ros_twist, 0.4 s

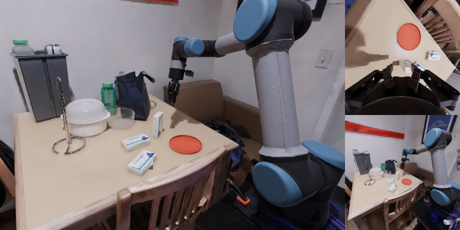R 638 14 178, -14 26 -96, -52 81 29, 56. Camera -61 643 526, 67 -61 -41, -65 -76 6

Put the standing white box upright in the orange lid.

twist: {linear: {x: 0.034, y: 0.024, z: -0.004}, angular: {x: 0.61, y: -0.30, z: 1.33}}
gripper: {position: 0.056}
